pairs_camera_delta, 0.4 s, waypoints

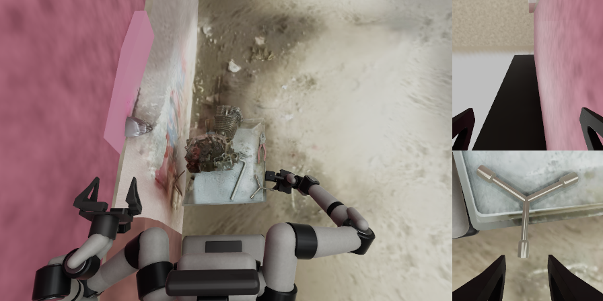R 237 168 1233, -40 31 86, 17 -90 40, 35. L -274 78 632, 0 -86 50, -100 0 0, 89. Camera 1707, -1 -41 -91

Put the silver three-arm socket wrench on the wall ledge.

R: position x=-26 y=+26 z=+60 rotation rx=-2.0 ry=+2.0 rz=+2.8 grip=+1 | L: position x=+0 y=+0 z=+0 grip=+1
